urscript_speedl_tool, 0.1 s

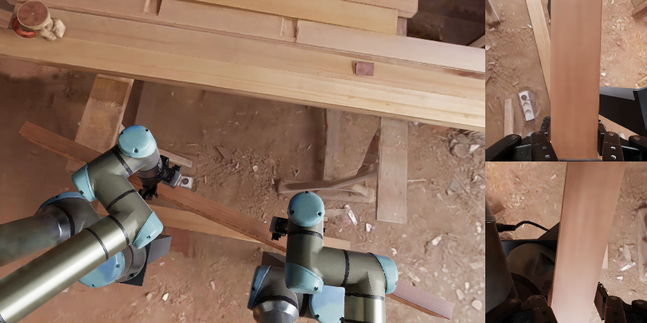R 252 957 -67, 22 92 -31, 29 24 93, 49. L -182 1017 115, 0 97 -22, -40 -20 -89, 49. Camera 1863, 8 98 19, 100 -8 0

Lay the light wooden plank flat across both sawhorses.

speedl(in_tool([-0.010, 0.012, -0.036, 0.00, 0.00, 0.00]), a=5) # right
rq_move(236) # right
speedl(in_tool([-0.001, 0.000, -0.034, 0.00, 0.00, 0.00]), a=5) # left
rq_move(230) # left
